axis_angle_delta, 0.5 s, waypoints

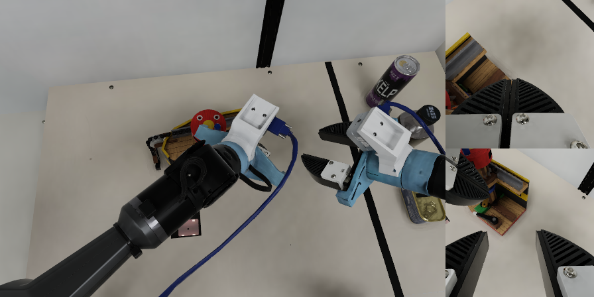R 315 -231 201, 55 56 -62, 73 -69 2, 50. L 343 -123 167, 45 -38 -81, -65 -76 0, 0. Camera 121 -39 710, 38 -4 -92, -11 -99 0

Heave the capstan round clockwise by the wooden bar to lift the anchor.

right position: 0.0 2.2 -1.8; rotation: -0.57 0.18 -0.81 4.7; gripper: 4.0
left position: -3.6 2.1 0.8; rotation: -0.19 -0.23 0.95 5.2
